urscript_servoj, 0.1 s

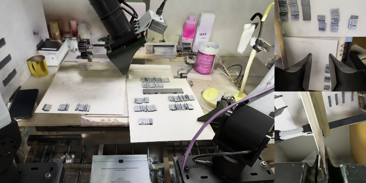R joints -52 144 55 -78 -56 -67, 160 -237 4, 31 94 -13, -25 -5 -97, 10. L joints -39 95 76 -51 21 49, 254 -22 131, 2 -48 -88, -100 3 -4, 34. Camera -246 2 416, 80 -10 -60, -9 -100 4
servoj([-0.9093, 2.5191, 0.9661, -1.3612, -0.9726, -1.1653]) # right
rq_move(227) # right
servoj([-0.6842, 1.6579, 1.3326, -0.8949, 0.3615, 0.8611]) # left
rq_move(156) # left

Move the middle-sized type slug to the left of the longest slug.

servoj([-0.8088, 2.5139, 1.0626, -1.3949, -1.1808, -1.1119]) # right
rq_move(255) # right
servoj([-0.6046, 1.5463, 1.2929, -1.0639, 0.3683, 0.9945]) # left
rq_move(160) # left
